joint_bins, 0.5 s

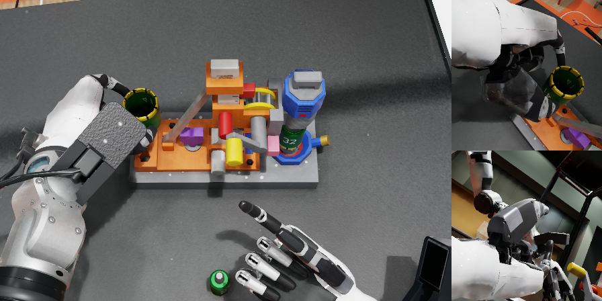R joints 1 -13 15 16 70 19 47, 259 -23 196, 30 45 84, 71 48 -51, 49, tips 11 73 185, 0 137 184, -11 82 116, -28 85 117, -46 87 119. L joints -46 29 -28 30 0 28 -7, 442 89 81, 26 -65 -71, -92 -38 1, 40, tips 6 -74 186, -4 -132 181, -16 -83 118, -33 -83 117, -51 -87 118. Camera 94 36 769, 39 -5 -92, -14 -99 0

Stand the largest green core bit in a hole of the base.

128 128 128 128 128 128 128 147 128 128 128 128 128 128 128 128 128 128 128 128 128 128 128 128 127 128 133 128 124 129 0 128 128 128 128 128 128 128 128 128 128 128 128 128 128 128
